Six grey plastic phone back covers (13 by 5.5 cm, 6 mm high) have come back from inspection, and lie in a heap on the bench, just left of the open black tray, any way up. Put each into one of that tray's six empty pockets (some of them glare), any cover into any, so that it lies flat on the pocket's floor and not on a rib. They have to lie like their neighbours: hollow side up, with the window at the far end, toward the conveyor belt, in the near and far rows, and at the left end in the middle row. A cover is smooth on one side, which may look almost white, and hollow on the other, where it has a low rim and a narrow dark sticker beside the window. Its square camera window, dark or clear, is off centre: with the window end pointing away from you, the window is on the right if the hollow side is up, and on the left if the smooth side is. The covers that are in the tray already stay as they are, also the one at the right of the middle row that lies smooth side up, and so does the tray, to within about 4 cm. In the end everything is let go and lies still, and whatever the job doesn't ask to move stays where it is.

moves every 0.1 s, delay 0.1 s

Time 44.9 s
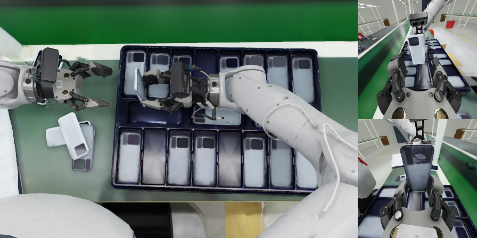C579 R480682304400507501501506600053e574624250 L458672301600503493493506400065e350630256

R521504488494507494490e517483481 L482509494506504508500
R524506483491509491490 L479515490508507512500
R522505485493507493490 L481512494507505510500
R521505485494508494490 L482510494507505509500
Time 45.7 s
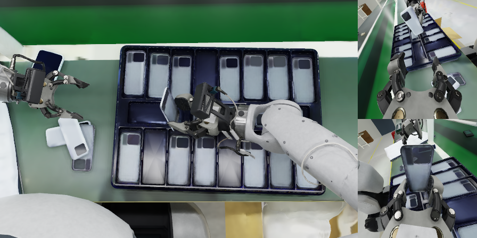C579 R497687293406529517524522594053e586612229 L444681296593531481474522406065e342620254

R528509479489512489490 L476516491511508515500
R527508481489512489490 L478515491511508515500
R526507482489512490490 L479516492511508515500
R525507483490512490490 L480515492511509515500
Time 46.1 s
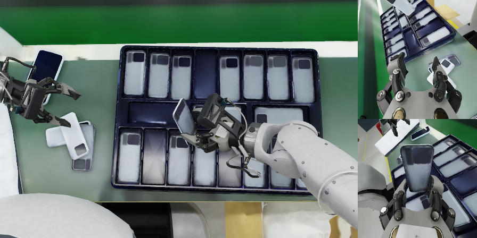C579 R508692284415547526543532584053e588606216 L435687292581554478458529414065e340616253

R523507483490512489490 L481514492511509515500
R522507484489512489490 L483513493511508514500
R520506485489512489490 L484513494511508514500
R520507486489512489490 L485514494511508515500
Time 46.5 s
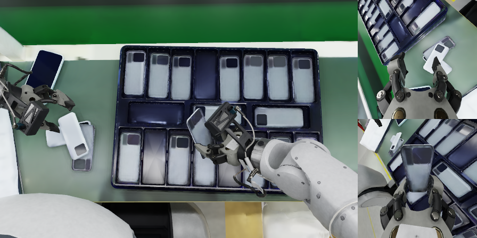C579 R518696277430564530562535570053e588600204 L428693290565573479441531425065e338612252

R518506486490512490490 L487513494511509515500
R517506487490512490490 L489512494511509515500e501488507
R515506487489511489490e498490493 L491511496511509514500e503488509
R514506488489511489490e499492497 L492510496511509514500
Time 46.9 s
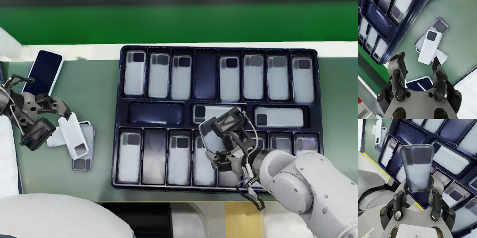C579 R526698272446579530578534552053e587597198 L423698288546588486427528438065e338609253

R512507488489511490490 L493510496511509515500
R511507489489511490490 L495509496510509515500
R509506491489511489490 L497508497510509514500e511493516
R506505492490510490490 L498507498510508512500e513490518
